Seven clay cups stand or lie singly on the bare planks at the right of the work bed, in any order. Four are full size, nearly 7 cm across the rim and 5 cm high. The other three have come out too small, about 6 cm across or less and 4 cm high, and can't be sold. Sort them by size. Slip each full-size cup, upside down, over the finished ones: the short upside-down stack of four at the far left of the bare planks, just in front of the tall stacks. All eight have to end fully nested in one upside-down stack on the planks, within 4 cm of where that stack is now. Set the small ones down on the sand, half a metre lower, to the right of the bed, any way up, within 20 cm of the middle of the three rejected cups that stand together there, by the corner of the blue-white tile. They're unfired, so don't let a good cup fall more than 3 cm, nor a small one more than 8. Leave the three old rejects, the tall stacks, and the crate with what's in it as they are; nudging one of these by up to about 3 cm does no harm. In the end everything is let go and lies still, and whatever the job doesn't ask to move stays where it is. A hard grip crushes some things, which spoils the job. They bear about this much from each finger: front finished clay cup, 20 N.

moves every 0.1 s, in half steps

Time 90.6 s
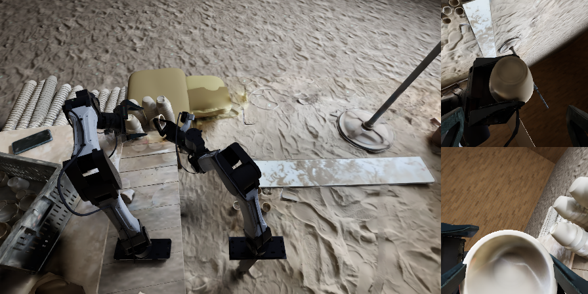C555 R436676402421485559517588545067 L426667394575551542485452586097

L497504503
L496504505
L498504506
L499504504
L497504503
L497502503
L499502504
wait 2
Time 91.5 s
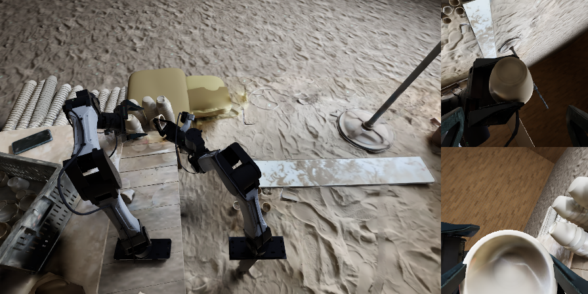C555 R436676402421485559517588545067 L426668394575551542485452586097

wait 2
L515512510503498503500
L531522520507498505500
L548534525506498507500
L552530526506498507500
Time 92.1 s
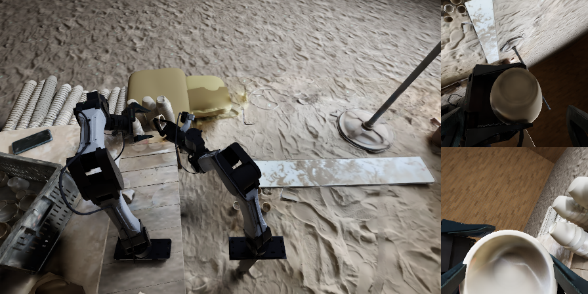C555 R436676402421485559517588545067 L433674396576552539486454588097

L543516527509496505500
L532512523509496505500
L519508518507494505495
L511506511507494505495
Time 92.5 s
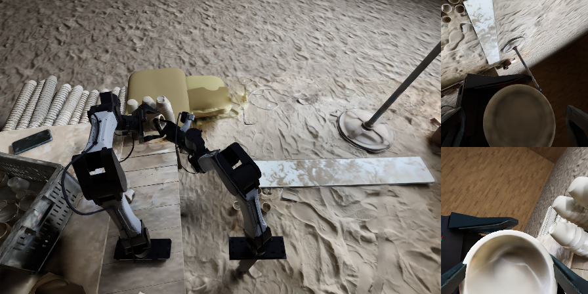C555 R436676402421485559517588545067 L439678399576552539487453587094

L504498506507494505495
L500492500507496505495
L498488499507496505495
L499488497507498505495
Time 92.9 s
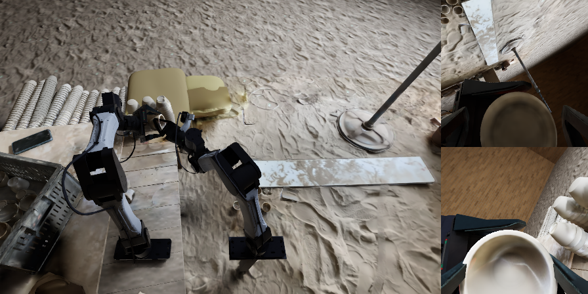C555 R436676402421485559517588545067 L439679400575552540486453587087

L500488496505498504495
L500490496505498504495
L500490496505498504495
L500496496504498501495
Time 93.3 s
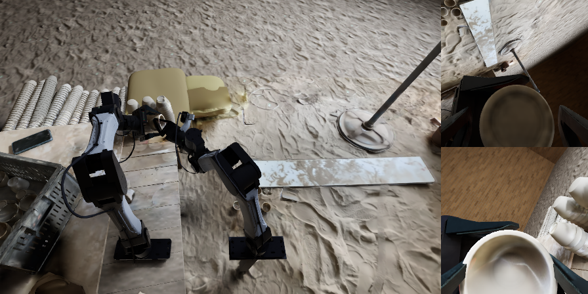C555 R436676402421485559517588545067 L439677400574552542486451586081

L498500499502500501495
L499504502500500500495
L499502502500500500495
L499502502500500500495
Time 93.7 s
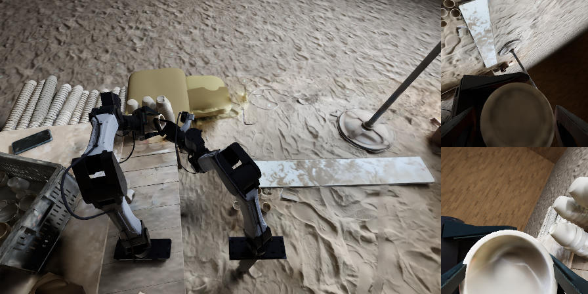C555 R436676402421485559517588545067 L439677399574552543486450586074

L499502502498500499495
L499502502498500499495
L499502502498500499495
hold
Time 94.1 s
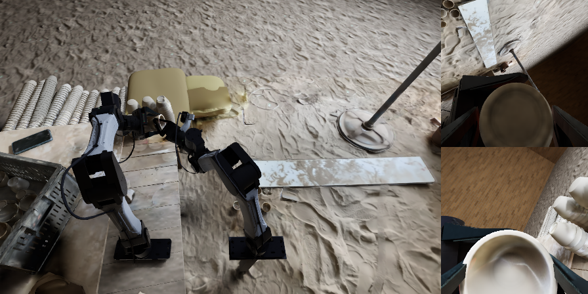C555 R436676402421485559517588545067 L439677400574552543486450585068

hold
hold
hold
hold
L500504500498500499495
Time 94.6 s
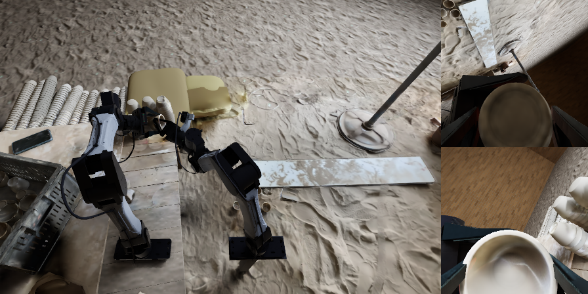C555 R436676402421485559517588545067 L439677400574552543486450585066

L500504500498500499495
L501504498
L501504498
hold
L501502498500500500495
L501502498500500500508
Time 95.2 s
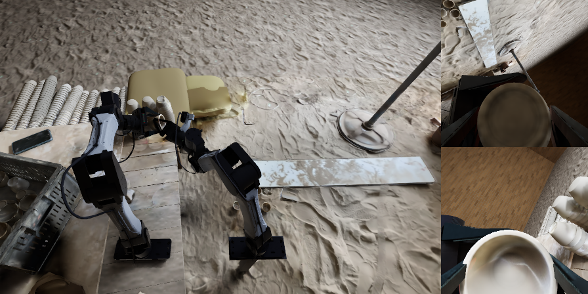C555 R436676402421485559517588545067 L439677400574552543486450586065

hold
hold
hold
hold
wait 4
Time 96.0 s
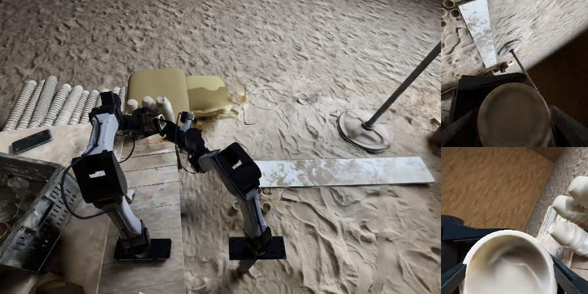C555 R436676402421486559518588545067 L439677400574552543485451586065

hold
hold
hold
R501498498501500503522
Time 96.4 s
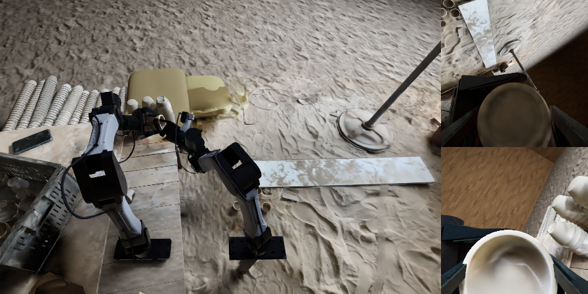C555 R436676402421486559518588545071 L439677400574552543485451586065

R501498498501500503522
R500500500499500502513
R500510500 L499490504
R497514501494500498500 L498490506
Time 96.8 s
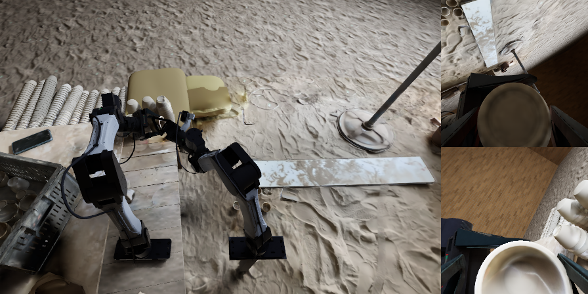C555 R437674402421482559516587547088 L439678399574553542485452587065

R497514501494500498500 L498490506
R519514490 L472498500505502504500
R538512478498500499500 L448504495504504506500
R572516451 L430512499512510524500
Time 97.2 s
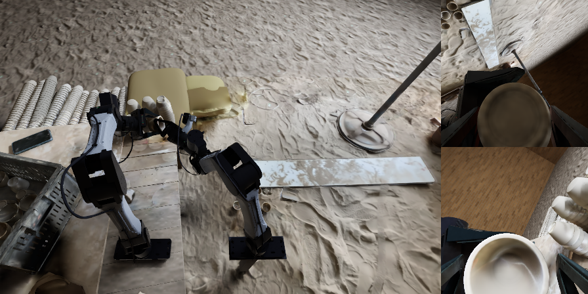C555 R440678400421486560518588544088 L436678399573554542488449585065

R596504428 L416526500515516540500
R601482421506496502500 L422530502521524557500
R593466424507494503500 L426528504524528565500
R573460449507494503500 L427526506527530570500
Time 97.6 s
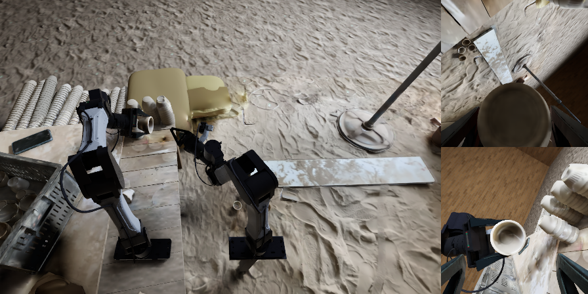C555 R456678391423487562519588543088 L425679400562566543511439578065

R555466470506494502500 L424526509526528572500
R528482483502492501500 L422528513528528573500
R510498485499492497500 L421526515528528573500
R500508483497492497500 L423520522531528574500
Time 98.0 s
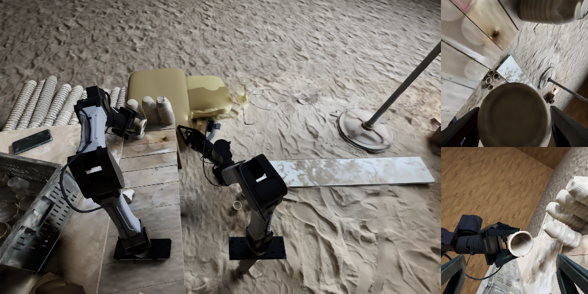C555 R462673390423483561517587545088 L417683401545578544543438566065

R498510482497494497500 L426514525535530576500
R499510485497494497500 L429510528539530577500
R499510485497496497500 L431498529540530580500
R500506489 L433488536544530581500
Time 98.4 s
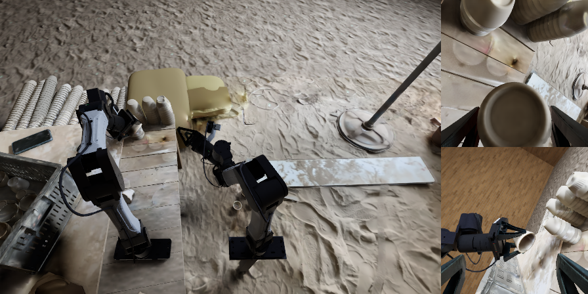C555 R462674389422484560517588545088 L408688403525583549571450549065

R500504494 L432484543546528580500
R499504497 L439488547546528580500
R498504499 L444488551546528580500
L449486553546526575500
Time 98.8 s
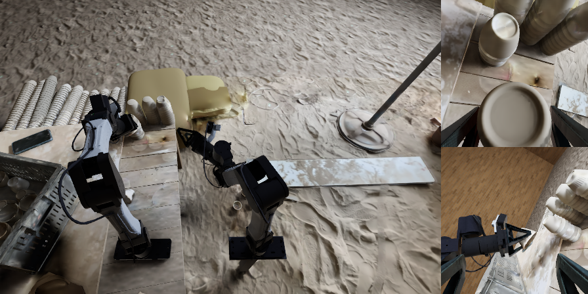C555 R462674388421485560517588545088 L402692406506580559591471530065

L455480556544524570500
L463474552540520558500
L469472546536516550500
L474470535531510537500
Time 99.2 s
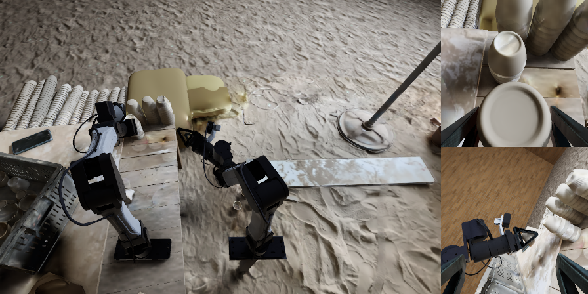C555 R462674388421485560517588545088 L398696410495574567598491517065

L475472525524506526500
L479466522521502519500
L484462520518500513500
L485466516517498511500
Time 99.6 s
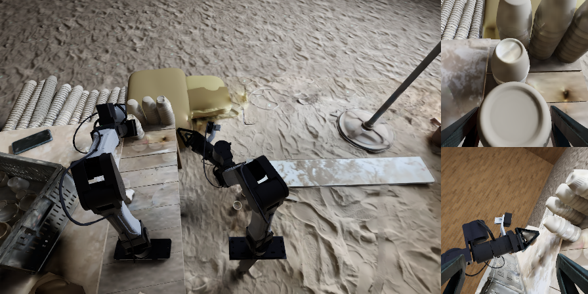C555 R462674388421485560517588545088 L397696411493571570599497514065

L487468512516496508500
L487470512514496508500
L488470510514496508500
L489470511513498505500
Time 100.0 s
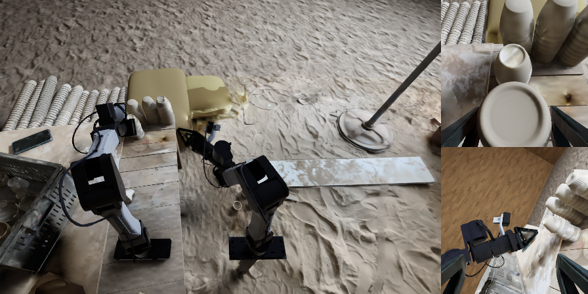C555 R462674388421485560517588545088 L396694412490568572599499514065

L493480508509498504500
L496490505
hold
L498504499
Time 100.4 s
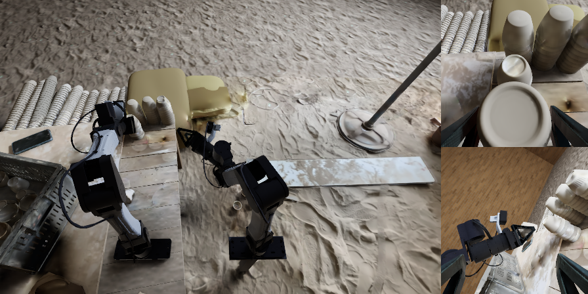C555 R462674388421485560517588545088 L396691413489565575599500515065

L499506497
L501506498
L501504498
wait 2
L502502522496500499500
L502502546494502498500
L494500577494502498500
L493506596493502497500
L494520583493500497500
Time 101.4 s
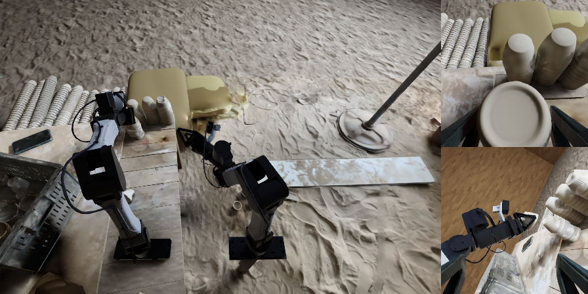C555 R462674388421485560517588545088 L394688425489564576599500514065

L496528565494500498500
L496548537495498496500
L493558523
L494566515
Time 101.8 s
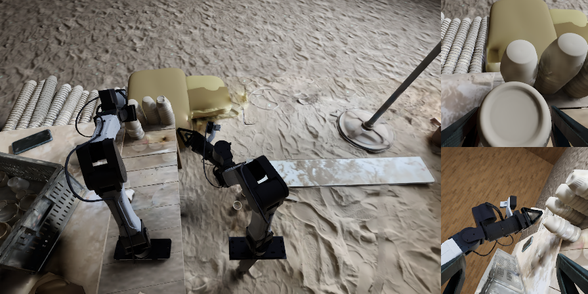C555 R462674388421485560517588545088 L393693431490565575599500514065

L496572511
L498574506
L498568506
L498556506496498499500
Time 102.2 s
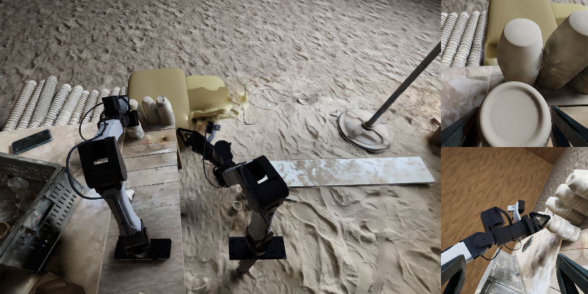C555 R462674388421485560517588545088 L393701430490566574599500514065

L497548507
L497538507
L498534506
L499532504
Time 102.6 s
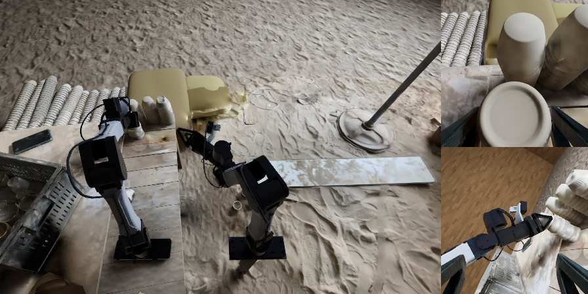C555 R462674388421485560517588545088 L393703431489566575599500514065

L499530504
L499530502495498496500
L499532502495498496500
L500528500494500498500
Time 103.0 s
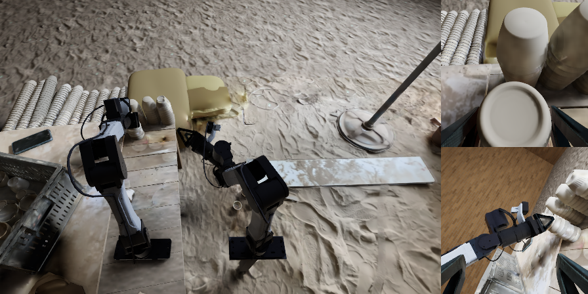C555 R462674388421485560517588545088 L393705431490566574599500514065

L500518500
L501506498
hold
hold
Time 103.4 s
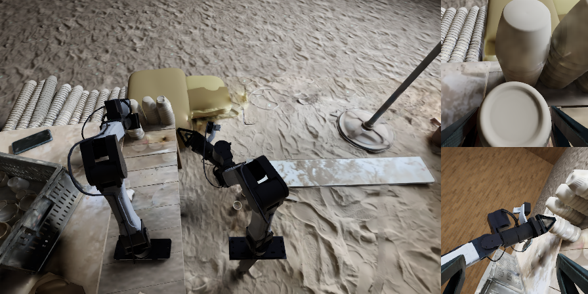C555 R462674388421485560518588545088 L393706431490567574599499514065

R488512498502496488500 L501502498500500500523
R476524495507494477500 L501502498500500500523
R462536494512490457500 L500488478496500499514
R449540493518486447500 L499472459
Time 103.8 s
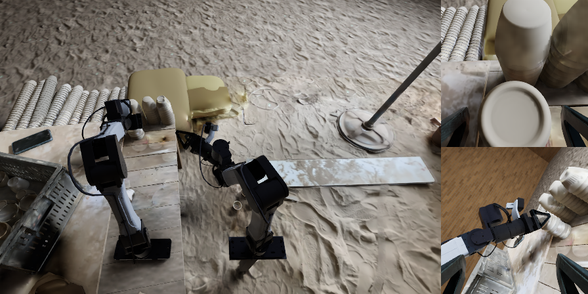C555 R460678388419493558527584547088 L393707430490568573599499514087

R436540488526476437500 L507438426494498498500
R433540485530470432500 L515396401
R434542481535464432500 L512364402
R434548477535460432500 L512362408
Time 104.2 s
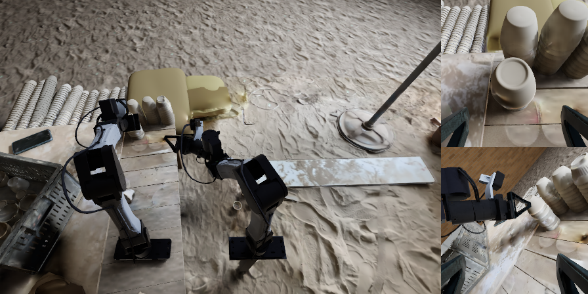C555 R450682388413510548543564564088 L395693419489567574599499516087

R436556471534456434500 L509398431500502500500
R437564469533452436500 L511430449496504499500
R443564465534446440500 L508462469494504498500
R445562464532442444500 L507472481
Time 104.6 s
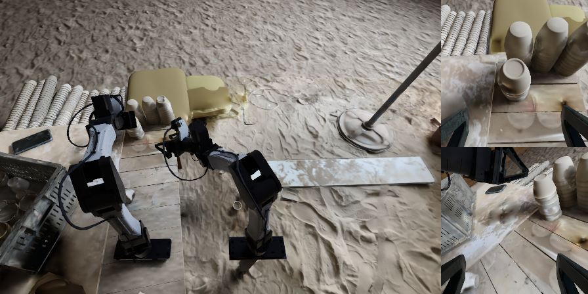C555 R440688386410530532542537583088 L396684413489567573599499516087

R449558459533438448495 L505472487
R450556453532434455495 L504468491
R454556446530430460495 L503466493
R456558440529426464500 L503464493506504502500
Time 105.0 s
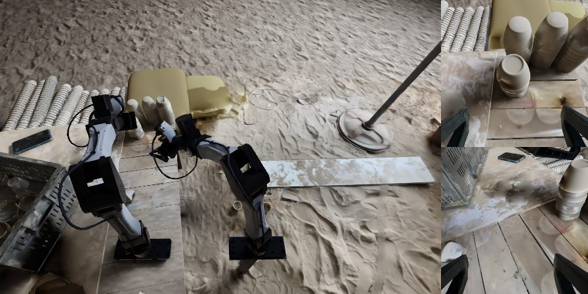C555 R431695384412545512520513597083 L396684412490569572599499515087

R460556437529422470500 L502466494506502502500
R464552433526420476500 L500474496
R468550428524418483500 L499488497
R472550423522418487500 L500504500
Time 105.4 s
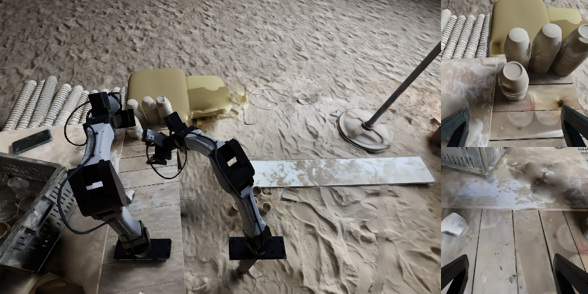C555 R424702379417555490485495599082 L396679411489566574599500514087

R474548417517416494500 L500508500
R477548414515416499500 L500508500
R481546409510416506500 L500508500
R487544405507416509500 L500506500
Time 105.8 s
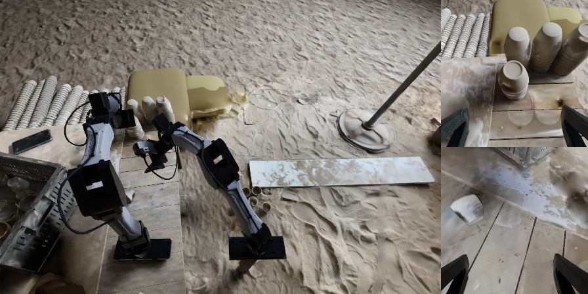C555 R417710372426559467448482584082 L396680411489567574599500515087

R490542402503420514500 L500506500
R493538401499426519500 L500506500
R500532406495438518500 L500506500
R504524416492448516500 L500506500
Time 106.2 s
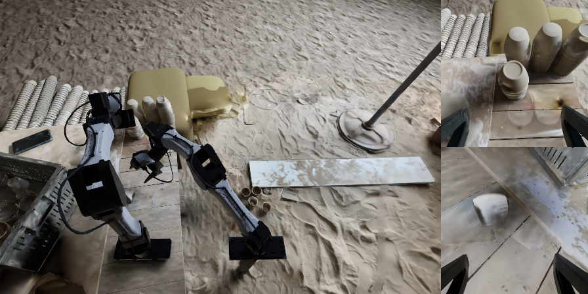C555 R413719363436557448425470559082 L396680411489567574599500515087

R507512436489464513500 L500506500
R509504454486476508500 L500506500
R512496464484488502500 L500506500
R511490472483494500500 L500506500
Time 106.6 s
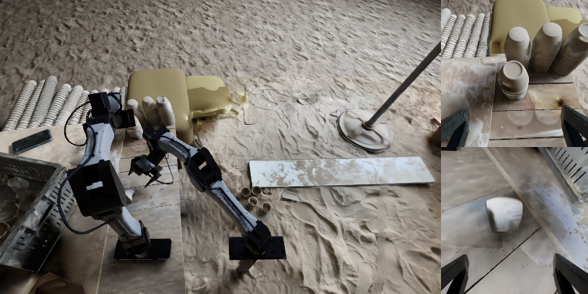C555 R412721360440555442420464548082 L396680411489567574599500515087

R511488472482496497500 L500506500
R510488474482498495500 L500506500
R510490474482498495500 L500506500
R507490475482500495500
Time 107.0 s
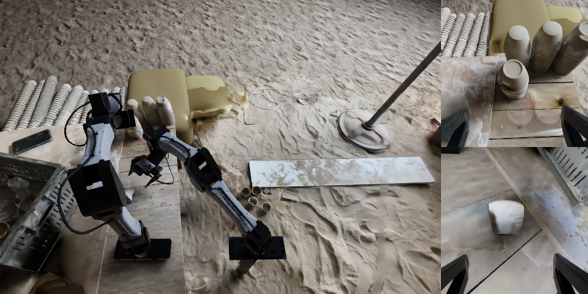C555 R413721359440553440420464548082 L396680411490567574599500515087

R506492479485500494500
R506494483487500495500
R505496487491500495500
R503498493
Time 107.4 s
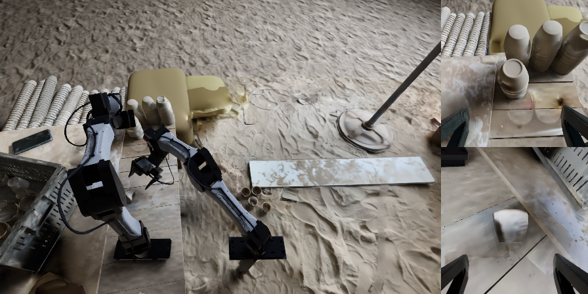C555 R414720357441551437419468550082 L396680411490567573599500515087

hold
hold
hold
hold
hold
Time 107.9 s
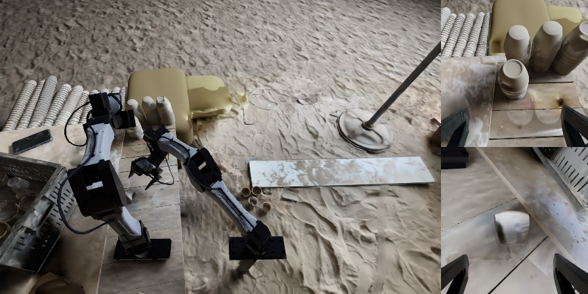C555 R414720356441551437419469550082 L396680411489567574599500515087

hold
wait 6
R489508496498506493500
R477512487494512483500
R468522471490518475500
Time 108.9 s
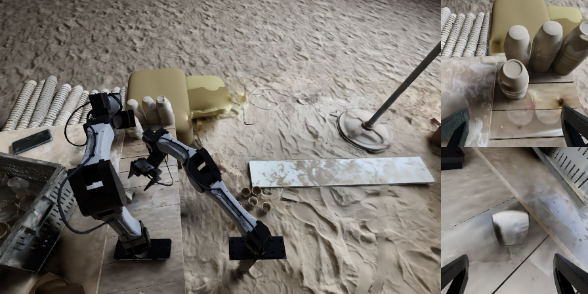C555 R412722355441551437420474554082 L396680411490567574599500515087

R463524462492520471500
R460524459497514480500
R454506469505510493500
R457492479509506504500
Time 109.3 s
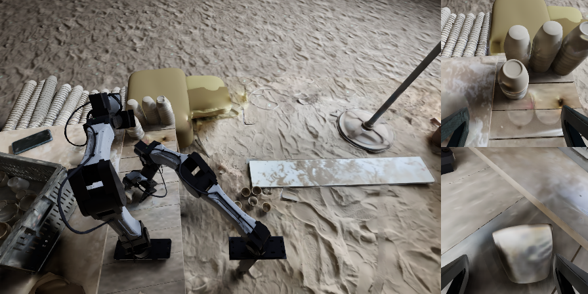C555 R407731346446554436420489558082 L396680411489567574599500515087

R465488486509504505500
R474484496510504506495
R482486502510504506495
R490486505509504504495
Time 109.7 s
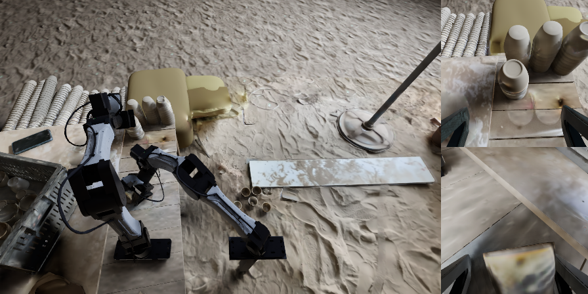C555 R404732343444554437421489560077 L396680411489567574599500515087

R491486507509502504495
R493484508509500504495
R493484506509500504495
R495484507509500504495
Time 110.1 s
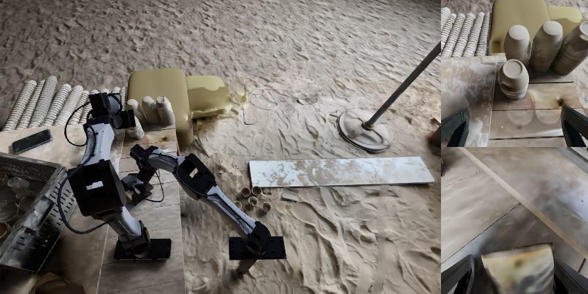C555 R404732343444554437421488560071 L396680411490567574599500515087

R495484507509500504495
R495484507509500504495
R495484507509500504495
R499486504505500504495
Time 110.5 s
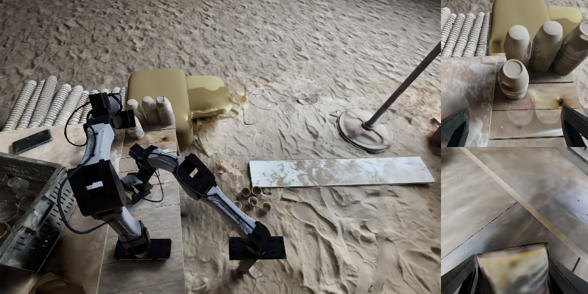C555 R403732344444556439421486560065 L396680411489567574599500515087

R500488500503500503495
R501494498499500502495
R501500498498500499495
hold
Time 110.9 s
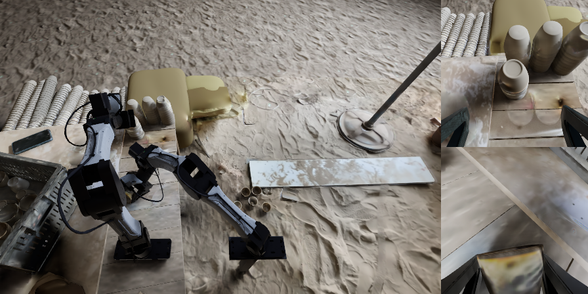C555 R403730344443556440422484560057 L396680411489567574599500515087

hold
hold
hold
hold
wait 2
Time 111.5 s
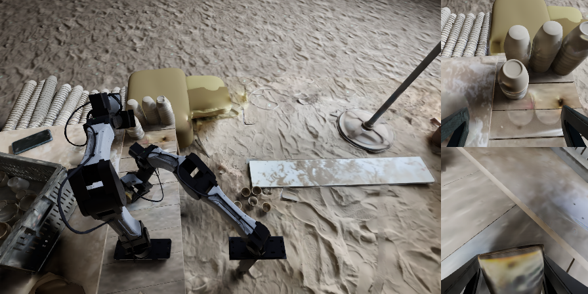C555 R403730344443556440421485560057 L396680411489567574599500515087

hold
hold
hold
R500504500500500500495
